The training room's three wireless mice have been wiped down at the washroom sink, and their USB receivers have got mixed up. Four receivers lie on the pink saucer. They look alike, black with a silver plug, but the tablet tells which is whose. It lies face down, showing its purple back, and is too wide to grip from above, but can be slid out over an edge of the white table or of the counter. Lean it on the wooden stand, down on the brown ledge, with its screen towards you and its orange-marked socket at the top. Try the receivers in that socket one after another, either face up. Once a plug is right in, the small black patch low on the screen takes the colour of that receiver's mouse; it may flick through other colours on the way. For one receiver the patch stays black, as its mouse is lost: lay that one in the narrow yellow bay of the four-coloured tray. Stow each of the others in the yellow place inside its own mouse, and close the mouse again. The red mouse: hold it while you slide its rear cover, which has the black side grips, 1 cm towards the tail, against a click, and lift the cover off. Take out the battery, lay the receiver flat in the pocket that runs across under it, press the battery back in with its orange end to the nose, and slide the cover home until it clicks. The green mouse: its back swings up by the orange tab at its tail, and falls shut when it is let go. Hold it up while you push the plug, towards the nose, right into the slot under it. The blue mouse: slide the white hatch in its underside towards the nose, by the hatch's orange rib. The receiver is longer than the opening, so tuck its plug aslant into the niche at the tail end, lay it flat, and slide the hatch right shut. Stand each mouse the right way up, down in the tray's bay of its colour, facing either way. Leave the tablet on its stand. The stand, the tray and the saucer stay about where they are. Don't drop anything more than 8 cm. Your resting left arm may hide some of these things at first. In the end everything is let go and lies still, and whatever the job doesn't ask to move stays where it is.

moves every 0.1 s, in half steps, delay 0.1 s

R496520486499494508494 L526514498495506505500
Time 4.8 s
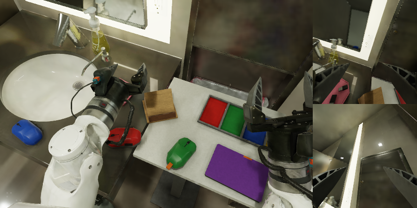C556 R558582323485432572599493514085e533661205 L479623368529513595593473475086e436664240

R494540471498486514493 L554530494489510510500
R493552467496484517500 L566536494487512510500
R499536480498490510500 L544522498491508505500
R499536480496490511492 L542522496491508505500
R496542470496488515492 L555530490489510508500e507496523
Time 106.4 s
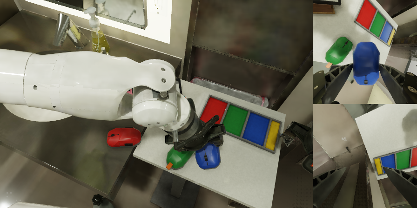C556 R594644306515598514428501570083e596562219 L533649313544589506590456495062e423563302

Re482462499 L531538506514518526490e609466482
Re482464499 L531538507514520528490
L530540510512520529490
L531538507510522527490
L529540506510520527490e601516469
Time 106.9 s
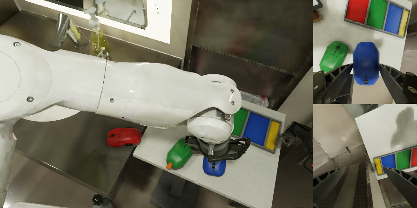C556 R594644306515598514428501570083e594558219 L541660312521597509594482473062e450560298

L529536506507516523490e592518466
L520522509506510515490
Re492484497 L512518512505504507490
Re492486497 L505522507503504506490
L503522504
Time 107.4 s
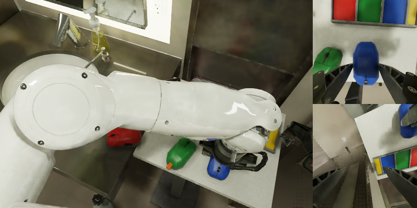C556 R594644306515598515428500570083e593557219 L546668312508599512592498461062e467564293

L503516506502502502490
L503514504
L502510502500500502490
L501510504
L501510504
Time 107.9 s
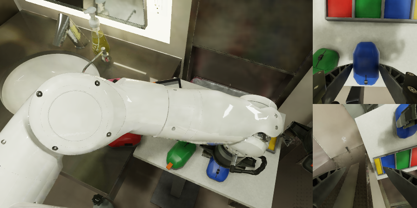C556 R594644306515598515428500570083e593556219 L546672312506599513591500459062e470567293

L500512502
L502510502
L501504504
L501500504
L501500504502500500514
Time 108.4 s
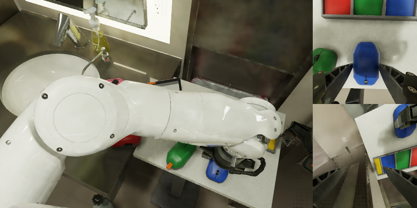C556 R594644306515598515428500570083e592556219 L546674312505599512591500460062e471568293

L501500504502500500514
L500500502502500500511
hold
hold
hold
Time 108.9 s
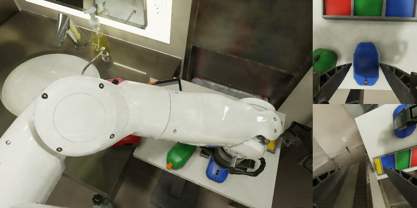C556 R594644306515598514428500570083e592556219 L547674312506599513591500460074e470568293

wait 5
L497470496
L497440492
L499454496
L484468514496488501500
L466462529492474501500
R472510504500494500500 L466464545494470499494
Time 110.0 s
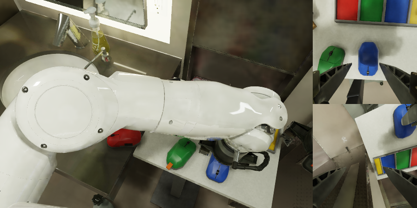C556 R594644306515598514428500570083e592556220 L544664313504599512594500465074e468564292

R445522510498488502500 L469478539494472501494
R439524509498486502500 L472488532496476501500
R441524509498488500500 L471492535496476501500
R435524510500486498500 L465496536494474501500e477512520
R438524507500486498500 L467496535494474501500e476512518
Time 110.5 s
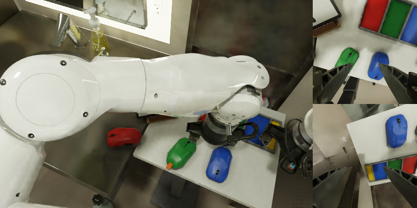C556 R581649309512598515422500563083e592555225 L535659322501600508599500488069e462562295

R438524505500488500500 L468496533494476501493
R436526505500486500500 L465494534494474499493
R440524503500486500500 L463496536496474499500
R440524503500488500500 L463494534496476501500
R436526505500486500500 L462494532494474501500
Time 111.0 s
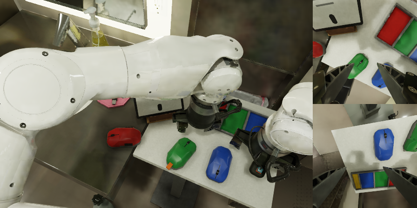C556 R565655310510598517415500553083e589552234 L527658331500600504599500511062e456564299

R440524503500486500500 L463492534496476501500
R441528501502486498500 L460492532496476501493e484486500
R437534501502486498500 L458492530496474499493e484484498
R441532499500486500500e490508544 L459488536498474498500
R471518498500492500500e501512522 L455486535498472498500
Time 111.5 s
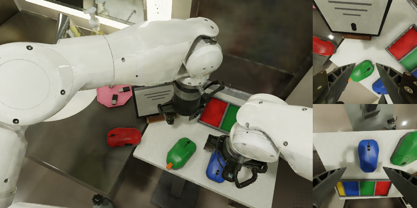C556 R549662311509598519409500542083e584549244 L517656339499600500594501533056e451562299

R492506499 L447486536496468499500
L459490526498478500500
L461488526498478498492e483486496
L452484529495470497492e475482496
L454486531500476498500
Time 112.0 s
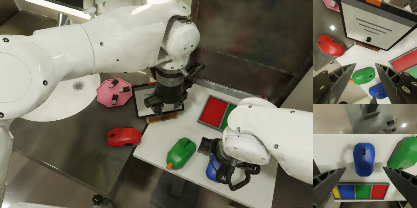C556 R546664311508598519408500540083e584551247 L506653346501600497584501554050e445561300

L457486526500478498500
L449484526497472496500
L455488525498478498500
L457488523498478498493
L449484526497472496493e473484494
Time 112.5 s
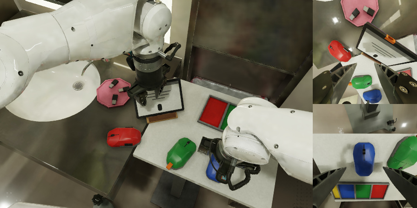C556 R546664311508598519408500540083e584551247 L494649353504600497570500571046e437558300

L453484525499476496500e478484491
L454488529499478496495
L446492532499472494495
L452494531499476496500
L458500532499478496500
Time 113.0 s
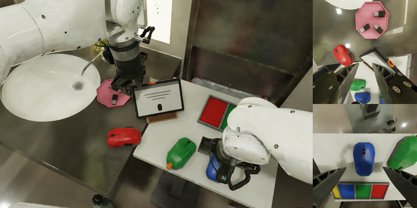C556 R546664311509598519408500540083e584551247 L481646361508600497552498585037e430557300

L454508541499472494500
L453512539499476494500
L467522535497474494500e499516508
L471532539497466494500e506524511
L470542543498462498500
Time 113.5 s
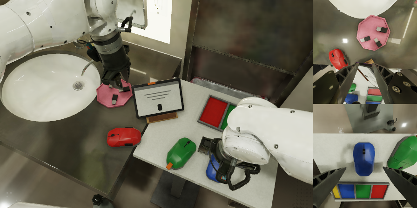C556 R546664311509598519408500540083e584551247 L472649370513599499531497595037e427561302

L479544537497462496500
L487544534497464494500
L490542530497466494500
L493526519499478496500
L498522514499482496500
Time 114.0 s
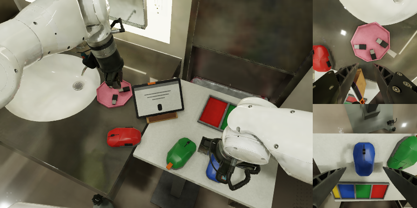C556 R546664311509598519408500540083e584551247 L467660379516599502499498600037e427569305

L501524518499478494500
L498528516497478496500
L498516510500486498500
L503512510500490498500
L505512507497488496500
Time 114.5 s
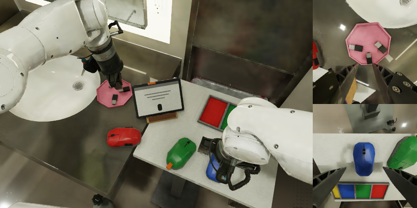C556 R546664311509598519408500540083e584551247 L467664383518598504484499599037e427573307

L505512507499488496500
L505510507500490498500
L505510503498490498500
L505512505500490498500
L503510508500492498500
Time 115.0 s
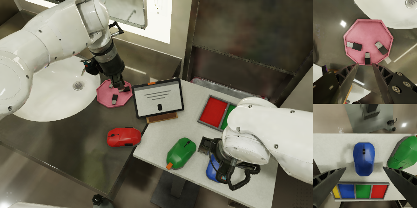C556 R546664311509598519408500540083e584551247 L468667384519598506474500597037e428576307

L502508502
hold
hold
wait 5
R502518502
R503532506
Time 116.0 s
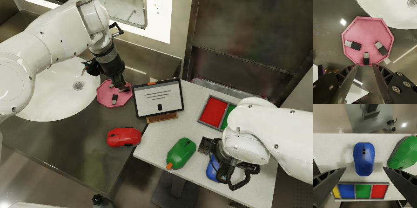C556 R546664311508598519408500540083e584551247 L468668385520598506471500596037e428577308

R503534504
R503518504
R503516504
R503518506
R502518502e505512507
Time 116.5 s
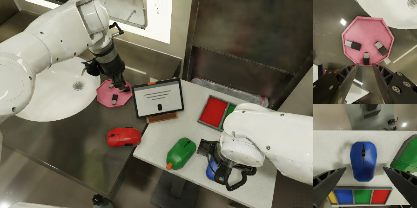C556 R547670312508598519408500540083e584553251 L468668385520598506471500596037e428577308

R502514502e507512503
R503512504
R503510504
R501512504
R501512504
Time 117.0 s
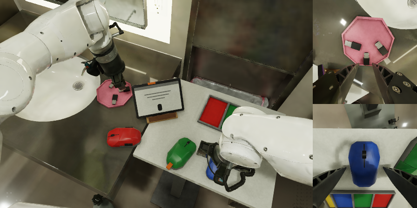C556 R547674313509598519408500540083e585555253 L468668385520598506471500596037e428577308

R502506502
hold
R500500502500502502460
R500500502500502502460
R502500502500500500460
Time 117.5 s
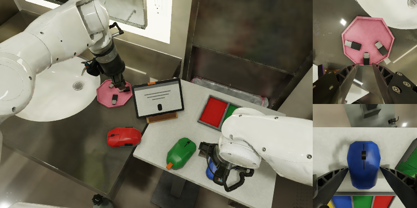C556 R547675313508598519409500540066e584555253 L468668385520598506471500596037e428577308

R500500500500500500460
R500500500500500500460
R500500500500500500460
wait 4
R502470502
R503440504
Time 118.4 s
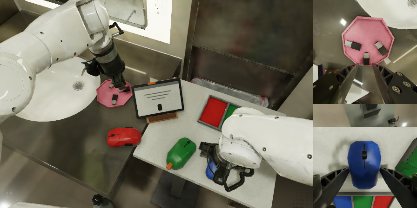C556 R548674313508598518409500541062e585555253 L468668385520598506471500596037e428577308

R522446527
R543468544502502500490
R551480543
R551484543e514518496
R553488547502502500490e514520500
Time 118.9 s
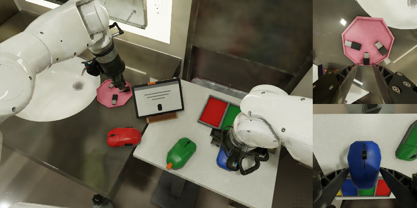C556 R556665320509598518409500541062e586554249 L468668385520598506471500596037e428577308

R554490549
R552490549500504502490
R554490549
R553490547502504500490
R553490547
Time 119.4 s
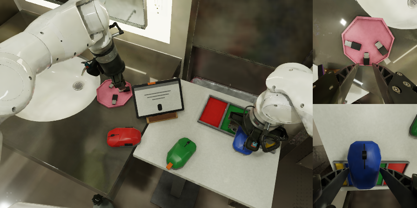C556 R569663331508598518410500543062e587557251 L468668385520598506471500596037e428577308

R554490549500502498490
R551490547
R533492530e504518512
R523508521e508522511
R519520519500502502490
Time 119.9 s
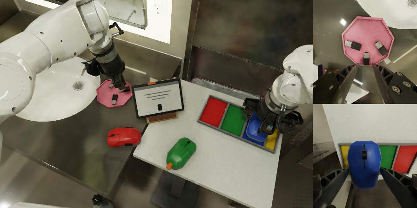C556 R581661341510598518410501544062e586560256 L468668385520598506471500596037e428577308

R521522517
R512512512
R503512506
R498514502
R498516502
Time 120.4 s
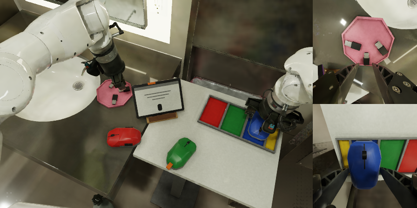C556 R584666343509598518411500545062e586563258 L468668385520598506471500596037e428577308

R498514502
R500512502
R500510502
R498510502
R498508502
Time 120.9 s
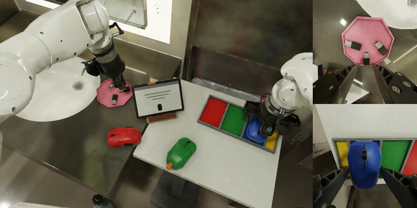C556 R584669343509598518411500545062e586564259 L468668385520598506471500596037e428577308

R498504502
hold
R499498504
R499498504
hold
hold
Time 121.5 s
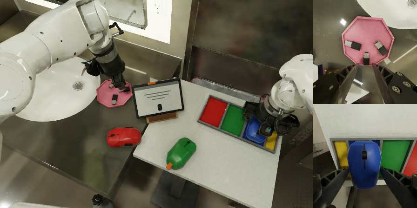C556 R584670344509598518411500545062e586565260 L468668385520598506471500596037e428577308

hold
R500502502
R501506504
R501506504
hold
R500504500
R500510500
R500510500
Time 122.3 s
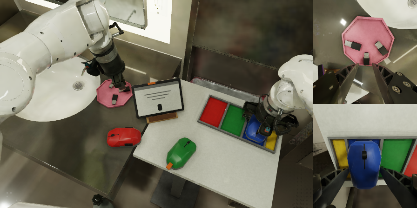C556 R584671344509598518411500545062e586565261 L468668385520598506471500596037e428577308

R500510500
R500510500
R500510498
R500506498
hold
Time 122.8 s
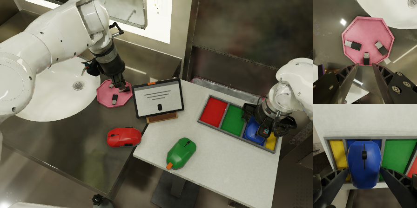C556 R584673344509598518411500545062e586566261 L468668385520598506471500596037e428577308

hold
hold
R500502500500498500514
R500502500500498500507
hold
hold
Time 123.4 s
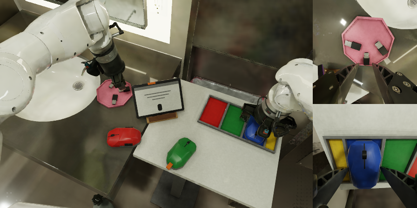C556 R584674345509598519410500545070e586566261 L468668385520598506471500596037e429577308

hold
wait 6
R497484496 L503514504
R497472494 L507528505500500498500
R497468496 L507532503
R498480498 L503516504
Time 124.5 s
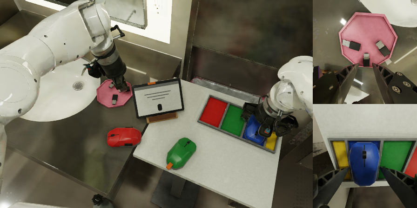C556 R584670344509598518410500544069e586565260 L469672385520598505472501596037e430580308

R498484498 L503506504
R499484496 L503504504
R500484498 L500506502
R500486498
R500486498 L500504500
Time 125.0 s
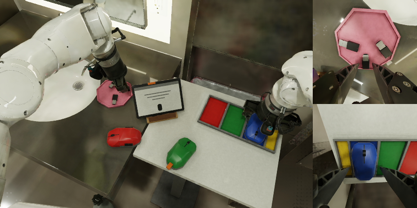C556 R583667343509598518410500544069e586563258 L469674386520598505471501596037e430582309

R500486498 L502504500
R499486496 L502504500
R500492498
hold
hold
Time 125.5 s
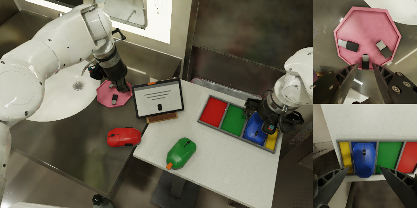C556 R583664343509598518410500544069e587562257 L469674386520598505471501596037e430582309

L500502500502500500464
L500502500502500500464
L500498498500500500479
L500498500500498500484
L498498502500498500484
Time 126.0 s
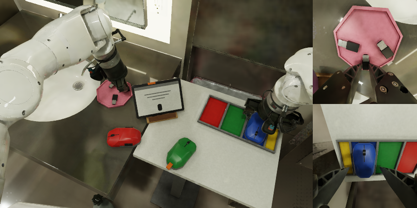C556 R583664343509598518410500544069e587562257 L470675386521598506471500596017e430582308

L500500502500500500485
hold
hold
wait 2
L502470500502494500490
L504440499506488501490
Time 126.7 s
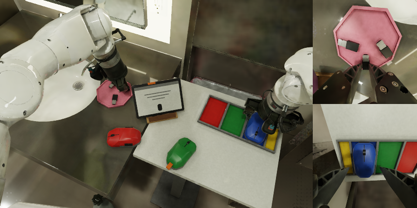C556 R583664343509598518410500544069e587562257 L469674386520598506470500595017e429581308

L514434502512478500490
L522454497512470502490
L525466488512468502490
L527464490514468500490
L525464490514470498490
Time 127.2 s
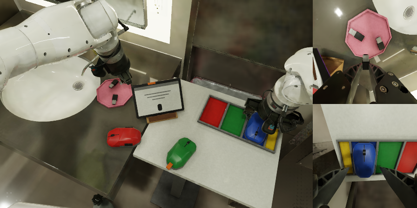C556 R583664343509598518410500544069e587562257 L472662387514596522446489584017e422569304

L527466492516470498490e492466485
L525468492518470497490e506456483
L516468496518468499490
L515474494518468497490
L521474495518470495490
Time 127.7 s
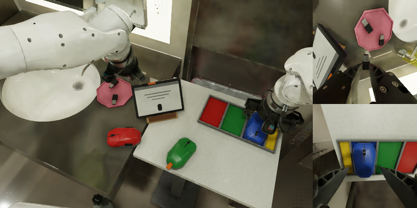C556 R583664343509598518410500544069e587562257 L477653386507591540423479561017e419562301

L521476495518470495490e528464486
L518476497519470495490e529468488
L514480498521470493490
L516482496521470491490
L521484493521472491490
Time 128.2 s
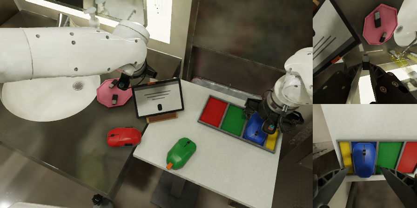C556 R583664343509598518410500544069e587562257 L481648386498582557408476531017e424556299

L523484495521474489490
L519488495521474489490
L519492495521474489490
L521496495522476487490
L521494495522476485490
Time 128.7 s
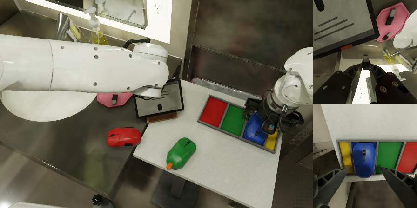C556 R583664343509598518410500544069e587562257 L486644386489569571401483502017e431556299

L519496493522476485490
L521496495524478484490
L514502496513488492490
L507506493506496497490
L503504493505494495490
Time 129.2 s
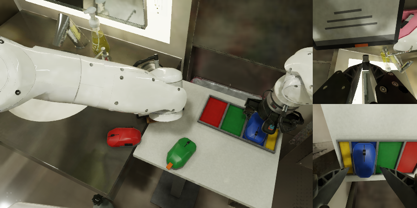C556 R583664343509598518410500544069e587562257 L490643385484558580402495483017e439559301

L506508489506494497490
L508508489506494497490
L508508489505496495490
L505504493
L502502498
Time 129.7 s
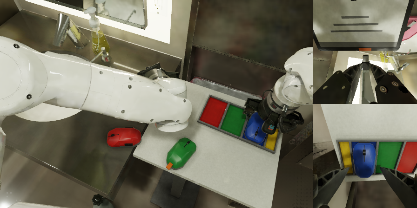C556 R583664343509598518410500544069e587562257 L491644382482554582402500478017e442560301

hold
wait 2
L501504496
L503508492
L503508492
L501506494
